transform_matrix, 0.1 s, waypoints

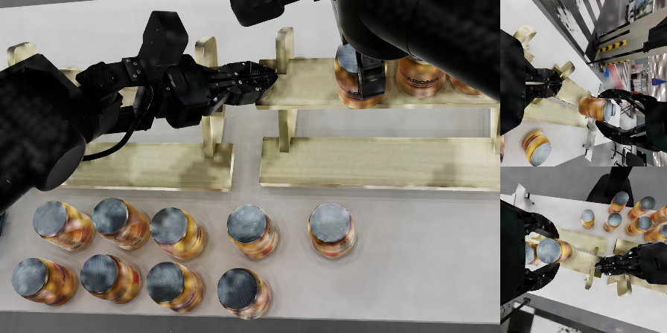R 535 -199 219, 0 -1 -100, 98 20 -1, 64. L 561 -64 151, 37 -75 -55, -90 -44 -1, 0. Camera 158 -192 853, 35 19 -92, 4 -98 -19
right matrix: -0.197 0.980 -0.004 0.535 0.980 0.197 -0.010 -0.199 -0.009 -0.006 -1.000 0.219; gripper: 0.064
left matrix: 0.239 -0.896 0.375 0.561 -0.496 -0.444 -0.746 -0.064 0.835 -0.007 -0.550 0.151; gripper: 0.000

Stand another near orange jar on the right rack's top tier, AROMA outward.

right matrix: -0.061 0.998 -0.003 0.560 0.998 0.061 -0.006 -0.204 -0.006 -0.004 -1.000 0.212; gripper: 0.052
left matrix: 0.261 -0.891 0.371 0.556 -0.509 -0.454 -0.731 -0.060 0.820 0.002 -0.572 0.139
